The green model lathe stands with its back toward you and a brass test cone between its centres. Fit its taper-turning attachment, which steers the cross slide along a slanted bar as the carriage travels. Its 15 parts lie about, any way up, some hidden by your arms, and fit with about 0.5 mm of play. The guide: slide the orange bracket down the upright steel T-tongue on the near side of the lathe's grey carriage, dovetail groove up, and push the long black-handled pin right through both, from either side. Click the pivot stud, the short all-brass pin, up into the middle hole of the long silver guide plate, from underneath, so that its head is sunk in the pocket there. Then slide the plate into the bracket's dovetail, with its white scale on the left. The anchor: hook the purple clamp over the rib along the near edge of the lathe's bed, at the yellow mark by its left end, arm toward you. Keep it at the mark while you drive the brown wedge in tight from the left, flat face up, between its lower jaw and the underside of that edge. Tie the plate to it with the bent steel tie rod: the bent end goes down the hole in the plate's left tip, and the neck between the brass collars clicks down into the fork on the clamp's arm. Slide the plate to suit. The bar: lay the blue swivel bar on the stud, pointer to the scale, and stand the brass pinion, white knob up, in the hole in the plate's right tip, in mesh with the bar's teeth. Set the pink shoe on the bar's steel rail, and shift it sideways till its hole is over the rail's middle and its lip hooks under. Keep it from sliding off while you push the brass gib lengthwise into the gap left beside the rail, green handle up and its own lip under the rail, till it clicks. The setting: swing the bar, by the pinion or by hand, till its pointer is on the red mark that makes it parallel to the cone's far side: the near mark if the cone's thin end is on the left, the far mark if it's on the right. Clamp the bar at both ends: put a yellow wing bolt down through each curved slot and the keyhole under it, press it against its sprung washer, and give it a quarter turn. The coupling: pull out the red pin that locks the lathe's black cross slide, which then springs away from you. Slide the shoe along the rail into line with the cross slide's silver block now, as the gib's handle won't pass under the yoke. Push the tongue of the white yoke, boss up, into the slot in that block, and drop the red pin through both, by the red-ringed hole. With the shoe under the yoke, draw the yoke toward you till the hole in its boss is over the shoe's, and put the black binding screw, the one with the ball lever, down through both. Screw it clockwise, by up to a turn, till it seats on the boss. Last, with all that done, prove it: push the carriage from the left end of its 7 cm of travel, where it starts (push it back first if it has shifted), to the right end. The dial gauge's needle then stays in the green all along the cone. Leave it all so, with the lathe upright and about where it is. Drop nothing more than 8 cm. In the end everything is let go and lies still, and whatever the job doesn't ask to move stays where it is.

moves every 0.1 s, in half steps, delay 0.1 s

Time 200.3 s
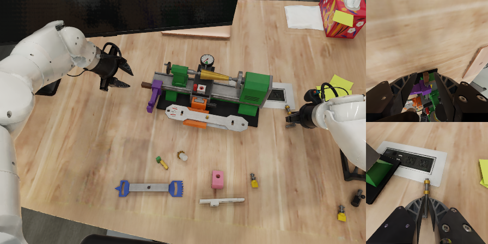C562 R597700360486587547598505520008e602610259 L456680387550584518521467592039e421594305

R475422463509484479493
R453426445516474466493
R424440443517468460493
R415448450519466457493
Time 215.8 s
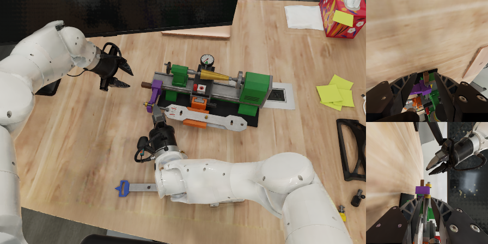C562 R478681360474506596501400507019e554630281 L456680387550584518521467592040e421594305

R499512494
R499510494
R500512496
R500516496
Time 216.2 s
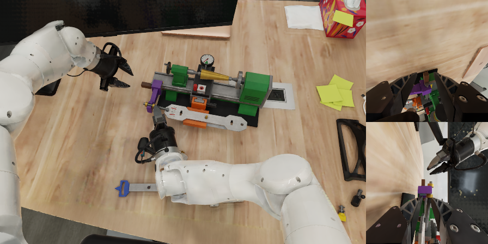C562 R479682360474505596501400506020e554630281 L456680387550584518521467592040e421594305

R500518496
R499520494
R501518494e492498503
R501516494e495496505
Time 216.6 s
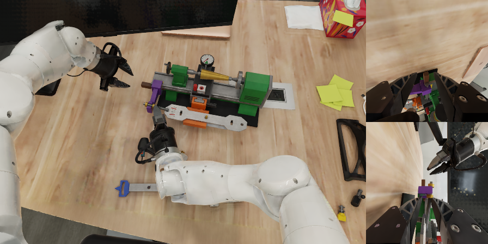C562 R478683360473504596501400505021e553631281 L456680387550584518521467592040e421594305

R499516494
R501516494
R501516494
R501516494
R501516494
R501516494
R501518494
R501522494
R503524492
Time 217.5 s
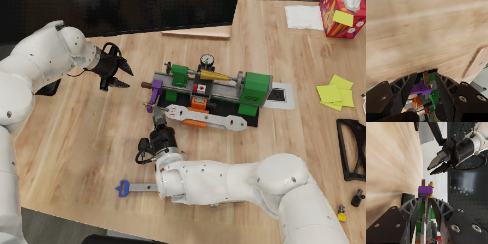C562 R478683360473504596501400504021e552630281 L456680387550584518521467592040e421594305

R503526492494500499500
R505528491494500499500
R505530491494500499500
R505532489494500497500
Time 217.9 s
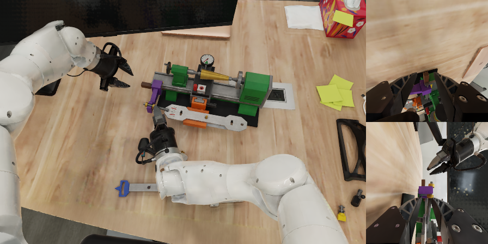C562 R478683360473503596502400503022e552631281 L456680387550584518521467592040e421594305

R500500500500500500500
hold
hold
R502506498
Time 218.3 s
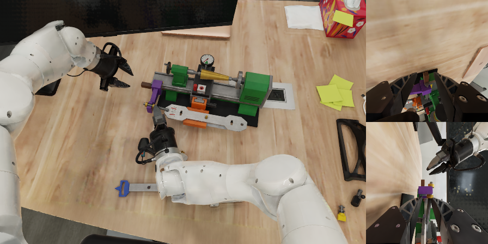C562 R478683360473502596502400503021e552631281 L456680387550584518521467592040e421594305

R502506498
R503502494496500499500
R507498489492500497500
R508496483494500497500
R510494483
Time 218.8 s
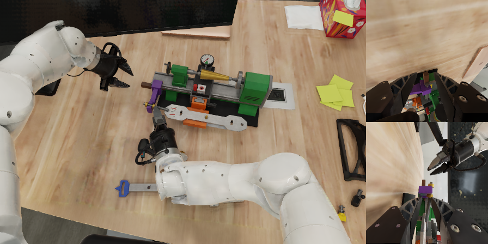C562 R479683359473506596501400506020e553630281 L456680387550584518521467592040e421594305

R510494485
R509492489
R507494489
R505494493
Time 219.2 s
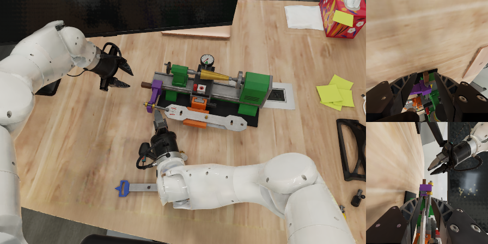C562 R480682355473507596500400507020e556629281 L456680387550584518521467592040e421594305

R507496491
R507494489
R505496491e503490506
R504498498e499490508
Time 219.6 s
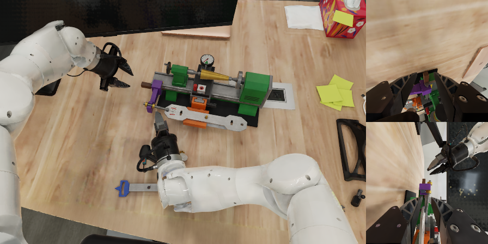C562 R481682353473507596500400507020e557629281 L456680387550584518521467592040e421594305

R496492502
R496490502
R498492502
R498494502
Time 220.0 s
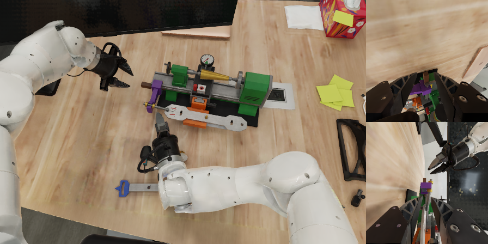C562 R481682353474507596500400507020e557628282 L456680387550584518521467592040e421594305

R498496502
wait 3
R501488496 L500488500
R503478492 L500476500
R524468485494504503504 L505466493496490502495
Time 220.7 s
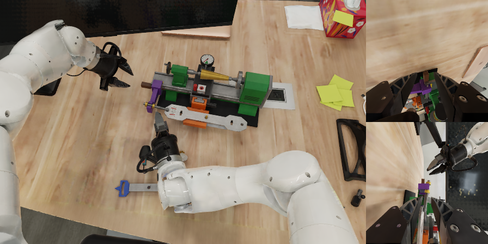C562 R480680352473506596500400506020e559627282 L456679387551584518521467592040e420592304

R546462480490506503500 L512462484494480503495
R584468478479514507505 L525470473488466503494
R614480478467522510500 L530482466483452506500
R624484477461526513500 L534490462479448507495
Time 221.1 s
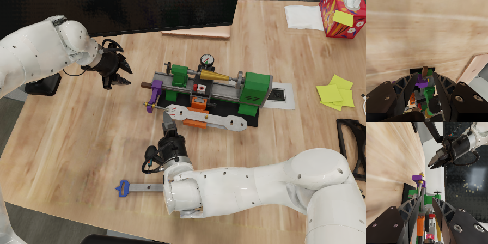C562 R490674347478517596505402518025e570623281 L458674384543587523501474597033e414583302

R624484477458528515500 L530490466479448507500
R618484475456530516505e586444465 L527490471481448506495
R616482478455532514505e578438466 L527490473481448506500
R608474481458530515505 L525492473481446506495
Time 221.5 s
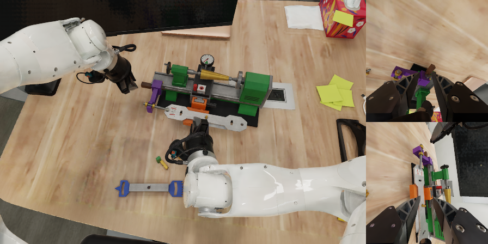C562 R512672341493546588522414547029e588614274 L463673377528593523462488592028e412578300

R606474481458530515500 L527492475481448508500e507512505
R610478480458532515500e560412462 L527494471479448507500
R607468485460530515500 L531496470478446505500
R611466486460530515500 L528498468479448507500
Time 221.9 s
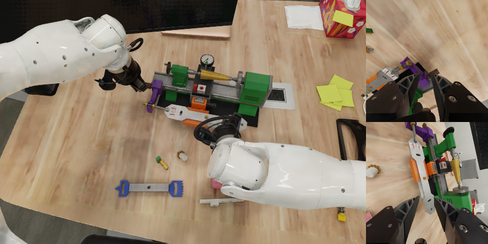C562 R532670334502574567542438566033e600599267 L466671372514597518428497569024e414579301

R615466484460532515500e540400449 L528496468479448507500e547476518
R617466488465530510500e530402450 L522494469481448510500e555460517
R613454498473526509500 L520490469481446512500
R595462498481520508500 L517502472485458510500
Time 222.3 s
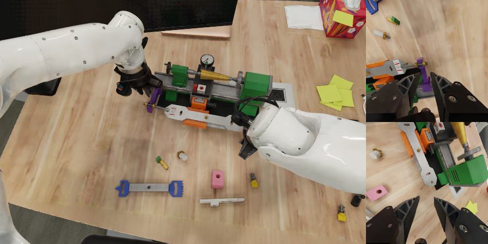C562 R552668328504592540560466572033e607583258 L472671365505600506408503538024e421577304

R580468498487516506500 L512514482493474507500
R554480495490510503500e503462475 L503522494497490504500
R535482504498506502500 L500524498
R515486506 L498516498
